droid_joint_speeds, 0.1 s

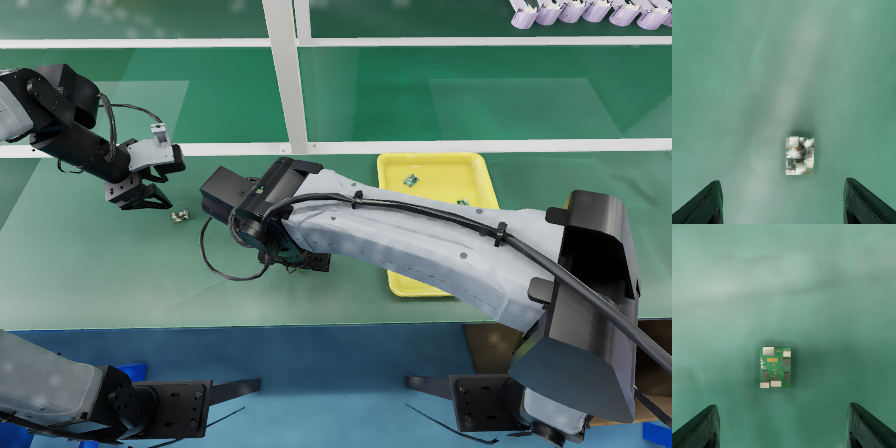R joints 60 121 102 -65 11 69, 239 50 77, 21 -1 -98, -15 -99 -2, 62. L joints 9 107 83 -61 15 79, 368 323 85, 13 -25 -96, -94 -34 -4, 61. Camera 57 -5 552, 45 -1 -89, -2 -100 1

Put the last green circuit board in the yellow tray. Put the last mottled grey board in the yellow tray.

[0.00, 0.07, -0.05, 0.11, -0.03, -0.02, 0.37, 0.04, 0.09, -0.14, 0.14, -0.04, 0.06, 0.37]
